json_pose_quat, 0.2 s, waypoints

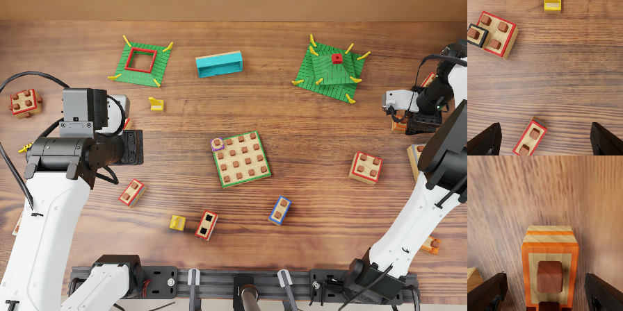R 403 -430 35, -2 0 -100, 99 -15 -2, 53. L 267 251 186, 46 0 -89, 2 -100 1, 61. Camera -7 14 837, 36 2 -93, 2 -100 -1
{"right": {"position": [0.403, -0.430, 0.035], "rotation": [0.008, -0.760, -0.650, 0.006], "gripper": 0.053}, "left": {"position": [0.267, 0.251, 0.186], "rotation": [0.000, 0.972, 0.010, 0.236], "gripper": 0.061}}

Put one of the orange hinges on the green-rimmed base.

{"right": {"position": [0.403, -0.430, 0.027], "rotation": [0.007, -0.760, -0.650, 0.007]}, "left": {"rotation": [0.000, 0.972, 0.011, 0.235], "gripper": 0.062}}
